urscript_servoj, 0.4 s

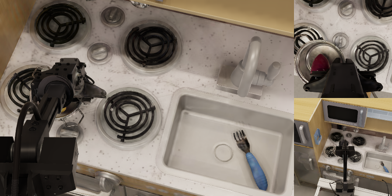R joints 13 20 22 -1 33 4, 341 77 83, 25 4 -97, 17 -99 0, 10. Camera 4 -132 900, 41 10 -91, 24 -97 0
servoj([0.2275, 0.3410, 0.3754, -0.0178, 0.5766, 0.0721])
rq_move(204)

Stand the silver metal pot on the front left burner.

servoj([0.4011, 0.5683, 0.1235, -0.0535, 0.6075, 0.1838])
rq_move(255)
